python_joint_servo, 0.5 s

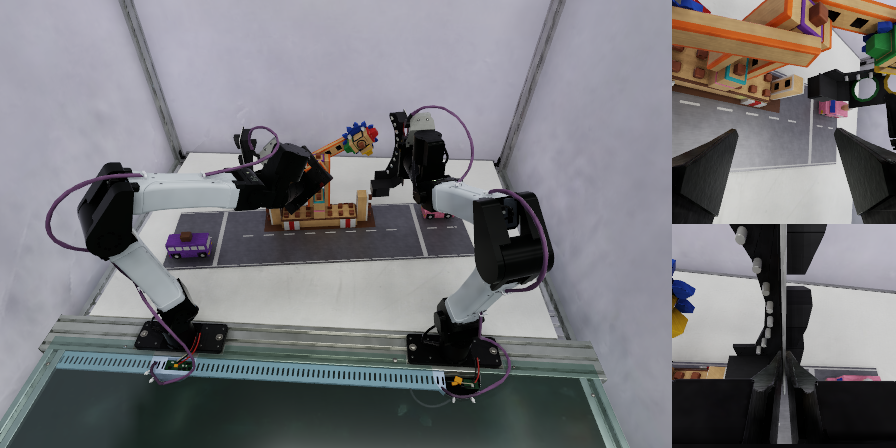R joints 16 74 46 20 8 1, 417 -207 230, 98 14 -15, 14 -99 0, 3. L joints -53 80 58 -9 -37 -67, 310 21 213, 89 -19 -41, 16 -72 68, 87. Camera -459 -83 819, 72 5 -69, 6 -100 -1
right.servo_j([0.287, 1.300, 0.798, 0.353, 0.148, 0.020])
right.gripper.move(0.003)
left.servo_j([-0.928, 1.392, 1.013, -0.149, -0.647, -1.174])
left.gripper.move(0.087)

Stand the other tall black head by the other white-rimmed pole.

right.servo_j([0.312, 1.271, 0.768, 0.408, 0.203, 0.057])
right.gripper.move(0.000)
left.servo_j([-0.974, 1.427, 0.985, 0.064, -0.689, -1.495])
